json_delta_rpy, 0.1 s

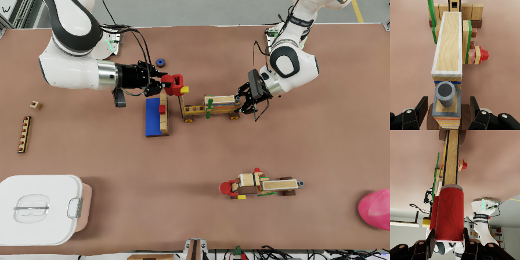R 410 -87 323, -26 82 -51, -94 -33 -5, 43. L 392 196 92, 7 -71 -70, -100 -8 -1, 64. Camera 830 28 933, -35 -2 -94, 0 100 -2

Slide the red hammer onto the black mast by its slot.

{"right": {"grip": 0.03}}
